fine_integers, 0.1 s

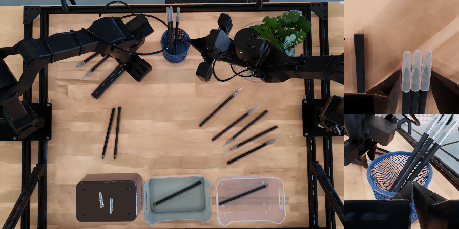R 225 -45 106, 38 85 -37, 91 -41 0, 0. L 198 161 12, 0 0 -100, -69 -72 0, 29. Camera -19 12 859, 4 1 -100, -2 -100 -1
22486,-4541,10615,-18397,-11938,-12447,0,19778,16129,1238,-29127,11695,5,2893

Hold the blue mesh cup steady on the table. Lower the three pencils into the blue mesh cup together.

22389,-4637,10239,-18621,-11903,-12220,0,19783,16131,1242,-29128,11694,4,0
